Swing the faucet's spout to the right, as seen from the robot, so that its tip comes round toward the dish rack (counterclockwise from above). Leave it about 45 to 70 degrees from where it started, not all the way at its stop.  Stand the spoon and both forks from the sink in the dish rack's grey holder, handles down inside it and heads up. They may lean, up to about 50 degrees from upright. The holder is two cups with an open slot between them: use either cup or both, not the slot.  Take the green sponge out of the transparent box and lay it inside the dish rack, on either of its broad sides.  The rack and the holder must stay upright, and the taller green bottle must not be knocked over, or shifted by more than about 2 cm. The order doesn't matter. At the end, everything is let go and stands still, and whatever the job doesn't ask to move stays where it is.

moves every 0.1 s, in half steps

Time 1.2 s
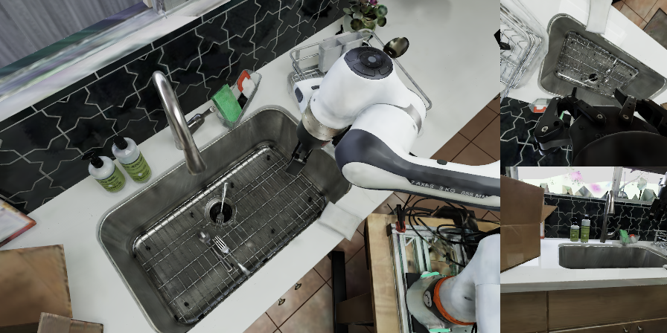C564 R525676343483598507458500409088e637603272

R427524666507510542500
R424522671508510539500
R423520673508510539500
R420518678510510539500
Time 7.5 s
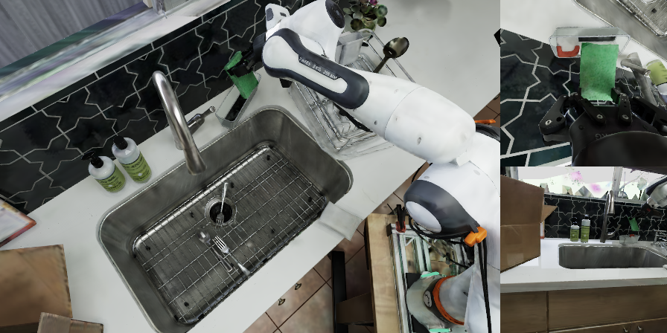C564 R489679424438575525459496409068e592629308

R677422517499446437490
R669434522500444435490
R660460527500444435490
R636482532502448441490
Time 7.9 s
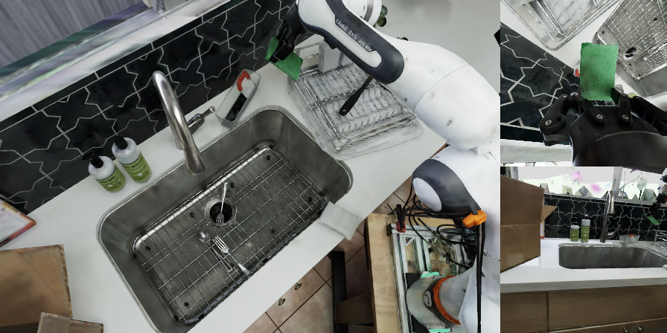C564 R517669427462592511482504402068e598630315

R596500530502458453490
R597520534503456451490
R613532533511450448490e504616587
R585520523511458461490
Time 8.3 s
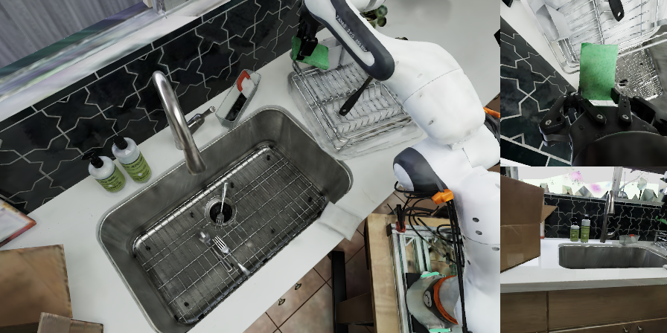C564 R535674432485599507502507400068e598643327

R549504510505472477490
R518490496503482491490
R505482490501486496490
R505480488499488498490
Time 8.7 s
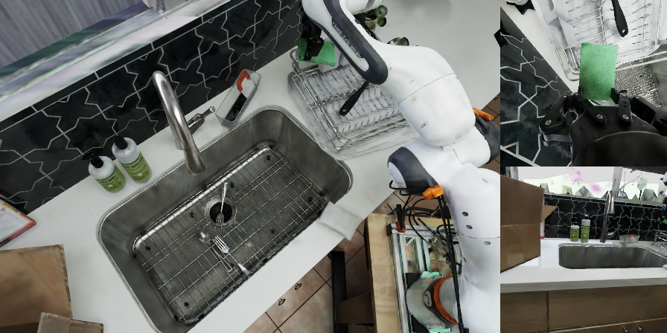C564 R538675434491599509509509401068e599649330

R507482487499490498490
R506486492499492498490
R503494495
hold
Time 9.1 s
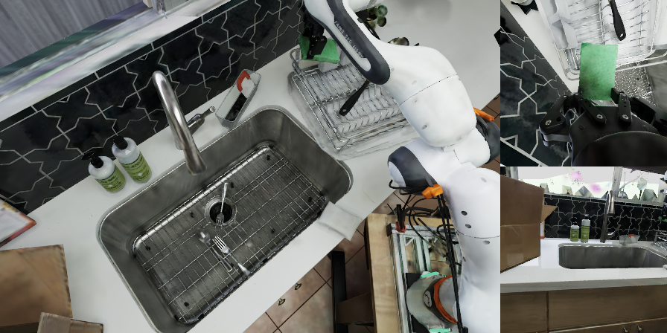C564 R539673433492599509513510401068e599649331

R497504499
R497504499
hold
hold
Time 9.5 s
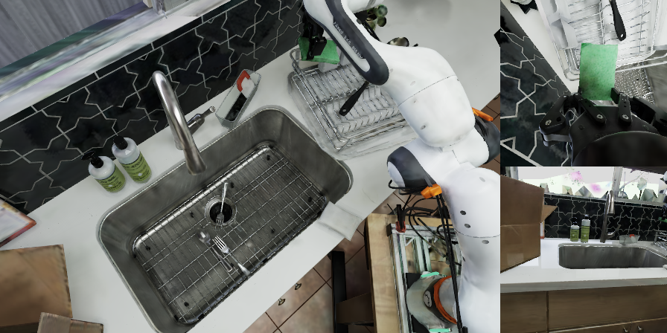C564 R539674433492599508513509401068e599650331

R497496499
R497496499
R497496499
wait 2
R518516505498496494490
R537532509498490486490
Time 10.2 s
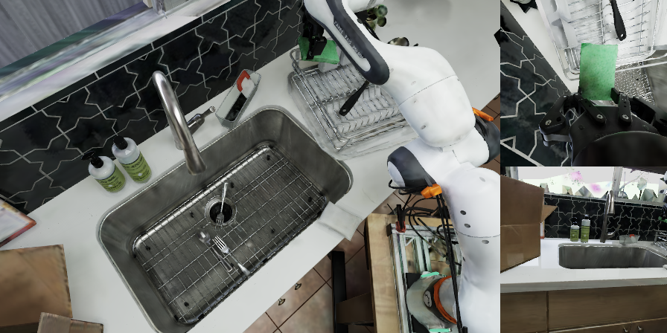C564 R540674433492599508514509401068e599650331

R567562519498480473490
R589588528498474461490
R603612532500470454490
R605624532499470452490e470448453
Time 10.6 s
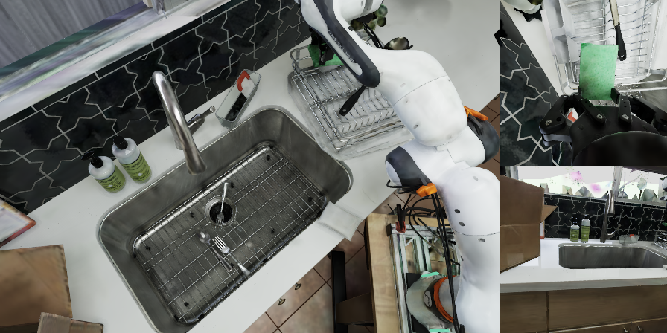C564 R550683436504600506524505403068e599652333

R583634522500474460490e466432439
R564640505499480469490
R538630488498486482490
R522618478499492490490
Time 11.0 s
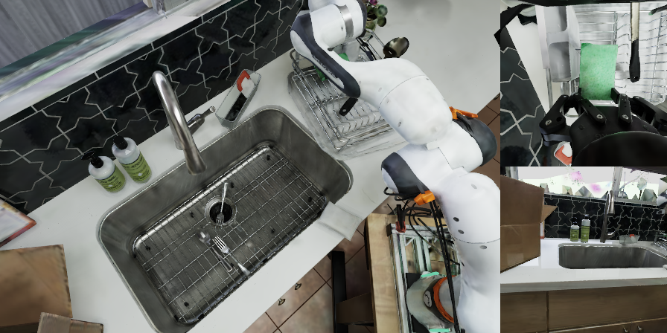C564 R559706442520598508534501406068e595649328

R515594474498494494490
R511574474499494496490
R508556479
R505544482
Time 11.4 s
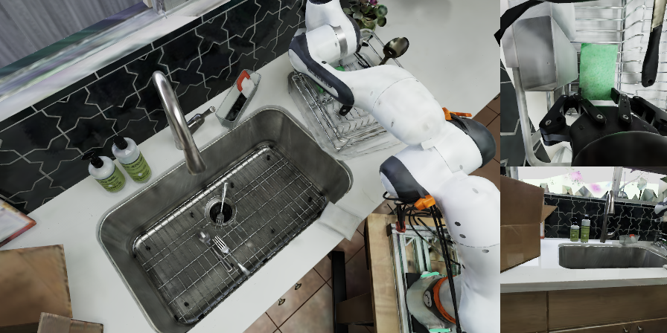C564 R561719441521597507535499406068e593648326

R503526482
R501512485
R501508485
R501508485
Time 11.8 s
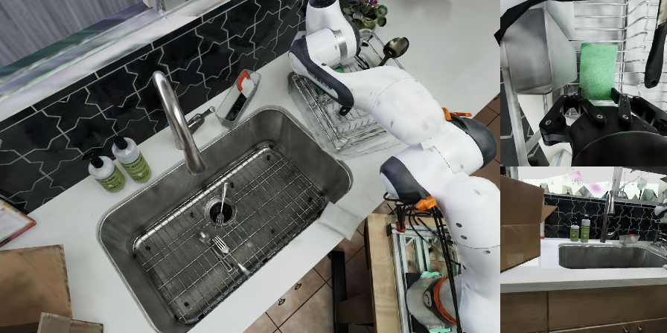C564 R561721441521598507535500406068e592647325

R501508485501496497514
R501508485501496497513
R501508485499496498513
R501508485499498498506
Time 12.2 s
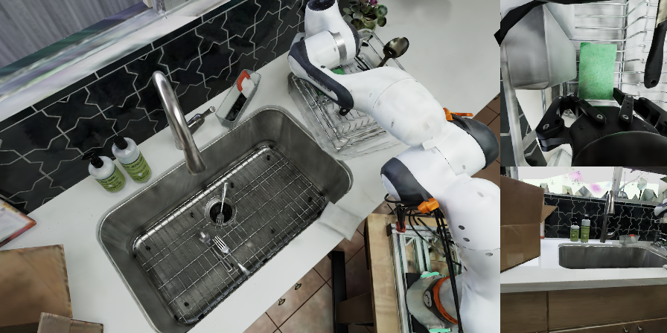C564 R560721440522597509537500407081e592645324

R503508491
R505506494
R504504499
hold
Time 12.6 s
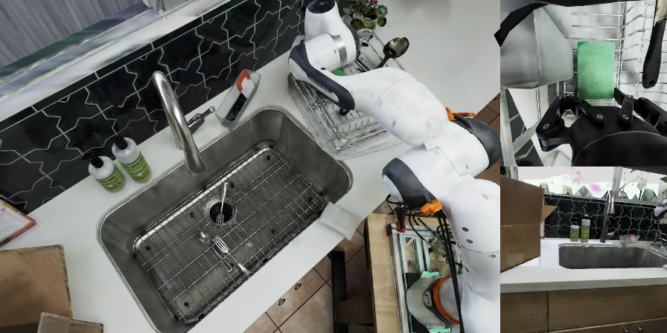C564 R561721439522597508537500407081e592644323

hold
R499500504
R499500504
R499500504
R499500504
R499500504
R497498503
R497498503
R497498503
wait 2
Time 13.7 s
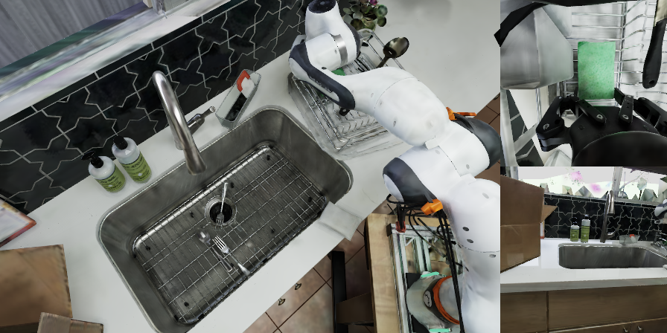C564 R561721439522597508537500407081e592643323

hold
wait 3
R501476497
R502450493
R503404484
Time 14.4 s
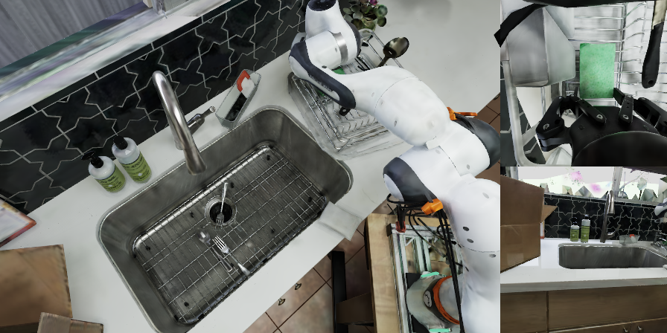C564 R561718440522597510537501407081e593643323

R507368475
R507334464
R508316458496504501500
R483330428499512509507
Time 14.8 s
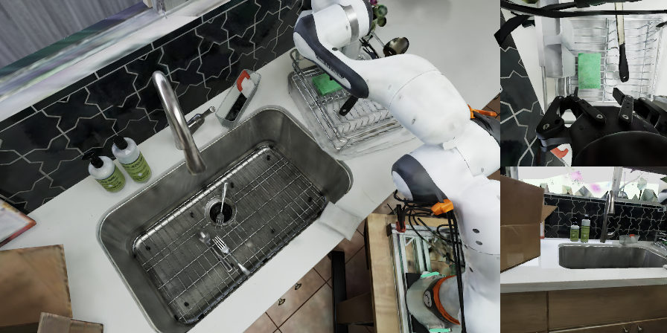C564 R560695436521597510536501407081e595637320

R458350402500520519507
R424390365501532529506
R397424333501540537500
R385448310499544544500
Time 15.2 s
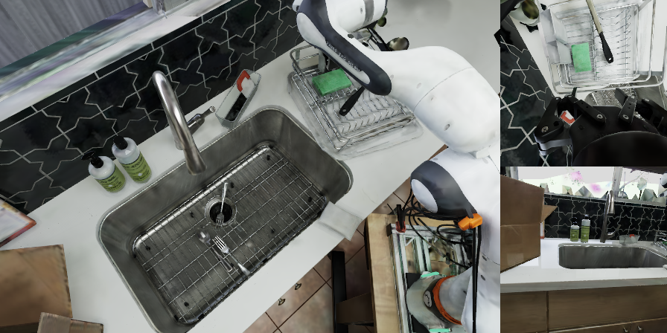C564 R548675422511599513522510403088e598626310

R382462300501546550500
R392468297500548552500
R400470297498548553500
R407472299500548552500
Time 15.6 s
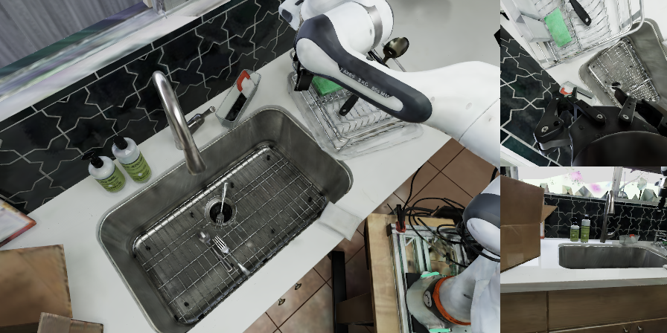C564 R527666397490598517495517402088e606612291

R410472302501546550500
R408472303501546550500
R409472304501546550500
R410472310503546549500
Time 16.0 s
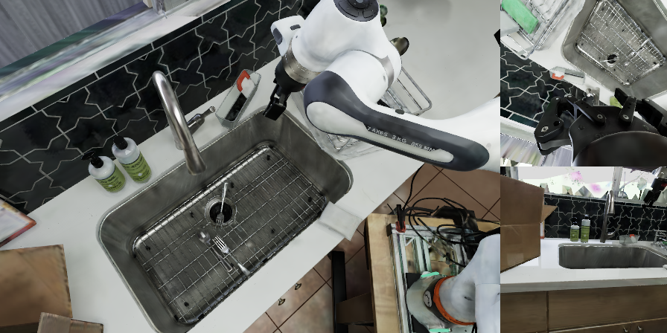C564 R508658371471592526467516407088e620605279

R411472318503546549500
R410474327502546547500
R409476338502546547500
R407492372503540541500
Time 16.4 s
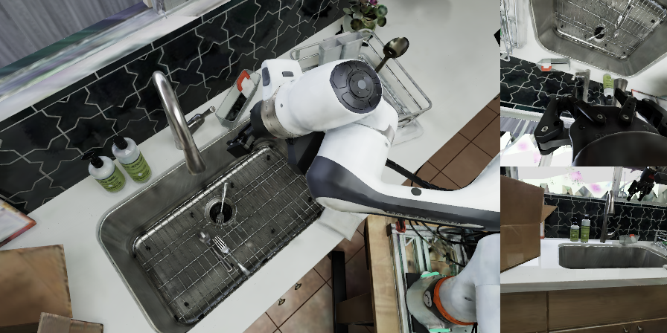C564 R490650344456582538444509417088e627603272

R406508402501536535500
R411536459500528525500
R412558507497520518500
R415574548499514509500
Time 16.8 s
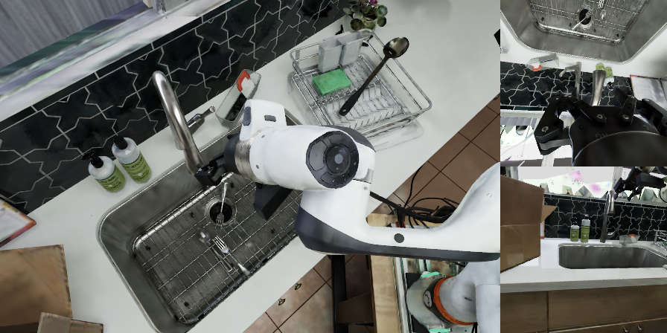C564 R477653333451575544434501425088e622604271

R414578573499508504500
R424568570
R436556562
R457536543
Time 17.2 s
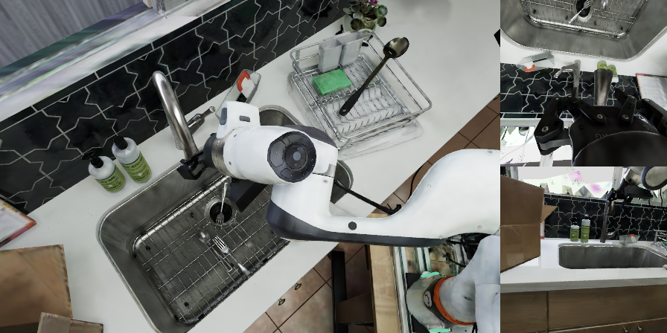C564 R466662340451574545433500426088e611607275

R476520529
R490510520
R499508515
R500510515
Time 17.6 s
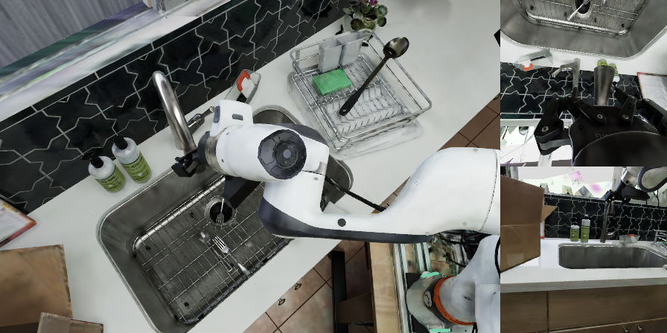C564 R464662342450574545432500426088e608608276

R502512514
R501510510
R499508504
R497504499
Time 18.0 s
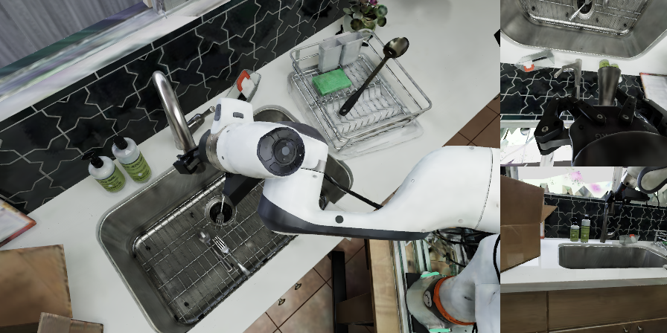C564 R465664344451574546432500427088e608608277

R496500495
R498498494
R499498496
hold
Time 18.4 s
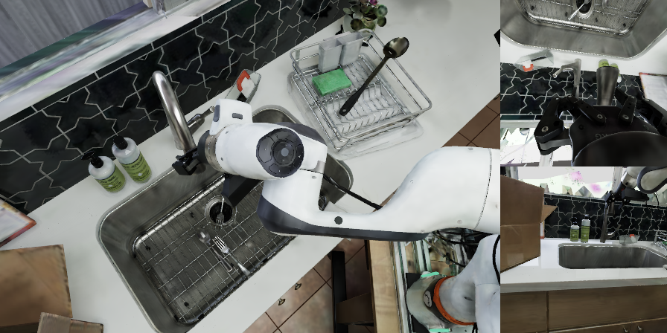C564 R464664343451574546432500427088e607608277

hold
hold
hold
R519500513497498499500
R538500528497496499500
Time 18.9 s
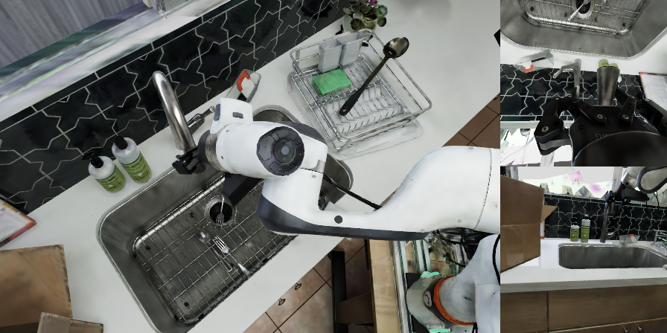C564 R464664344451575545431499427088e608608277

R561500548499490498500
R582500560501484497500
R599500567503480497500
R609500572503478497500
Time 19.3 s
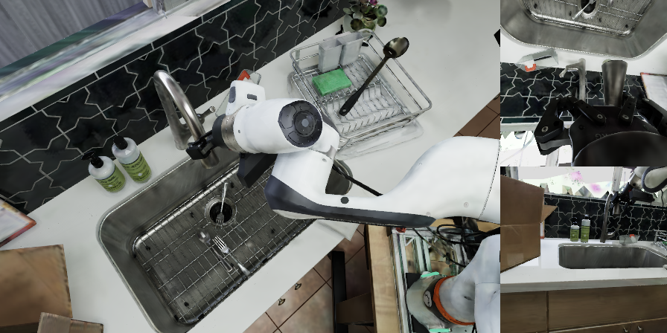C564 R471663353448575541435497424088e611607278

R608502575505478496500
R601502575505476496500
R591504576506474498500
R582504579506474498500
